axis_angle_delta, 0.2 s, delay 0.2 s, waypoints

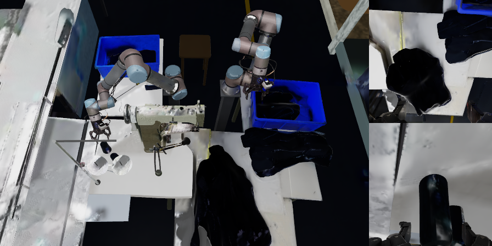R 492 -723 236, 67 22 -71, -30 95 1, 76. L 372 287 653, 49 -1 -87, 2 100 0, 88. Camera 1272 -132 2087, -45 0 -89, -2 100 1

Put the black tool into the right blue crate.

right position: -14.3 1.8 3.4; rotation: 0.15 0.57 -0.81 23.3; gripper: 8.7
